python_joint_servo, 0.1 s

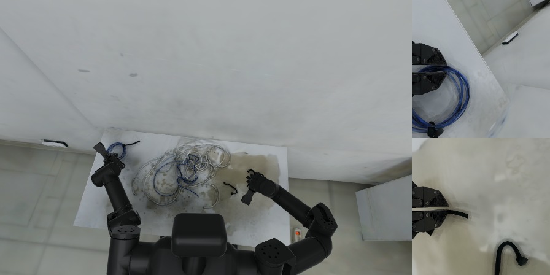R joints -46 -59 78 -101 57 -9 60, 429 -283 27, 31 -13 -94, 40 92 0, 6. L joints -21 15 31 -75 27 55 31, 480 596 29, 39 48 -79, 78 -63 0, 13. Camera 69 -16 1363, 41 2 -91, 10 -100 2
right.servo_j([-0.795, -1.037, 1.353, -1.768, 0.990, -0.151, 1.053])
right.gripper.move(0.006)
left.servo_j([-0.365, 0.253, 0.536, -1.307, 0.479, 0.958, 0.534])
left.gripper.move(0.013)

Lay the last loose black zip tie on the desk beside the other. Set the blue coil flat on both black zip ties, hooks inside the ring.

right.servo_j([-0.856, -1.106, 1.363, -1.810, 1.056, -0.353, 0.957])
right.gripper.move(0.000)
left.servo_j([-0.332, 0.228, 0.557, -1.433, 0.503, 1.031, 0.577])
left.gripper.move(0.000)
